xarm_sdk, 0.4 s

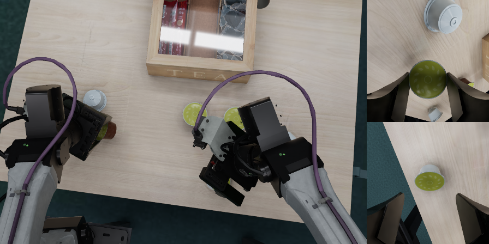R 175 -58 80, -6 51 -86, 91 -32 -26, 77. L 239 222 59, 44 -7 -89, 82 -38 43, 53. Camera 98 21 950, 20 3 -98, 14 -99 0
right.set_servo_cartesian([175.4, -57.9, 80.0, -163.2, -26.6, 63.2])
right.set_gripper_position(757)
left.set_servo_cartesian([239.3, 221.6, 59.3, 154.1, -6.5, 68.5])
left.set_gripper_position(517)

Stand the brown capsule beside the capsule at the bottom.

right.set_gripper_position(762)
left.set_servo_cartesian([261.4, 193.0, 68.8, 153.2, -24.5, 52.7])
left.set_gripper_position(116)
